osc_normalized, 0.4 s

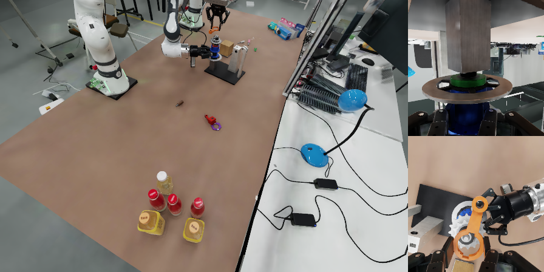R 428 -33 302, -3 2 -100, -99 -16 2, 45. L 433 -22 141, 88 48 0, -48 88 0, 40. Camera 834 -1081 767, -20 53 -83, 89 44 6

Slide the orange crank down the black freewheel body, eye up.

[0.001, 0.027, -0.139, 0.004, 0.005, -0.066, 0.87, 0.000, 0.000, 0.000, 0.000, 0.000, 0.000, 1.00]
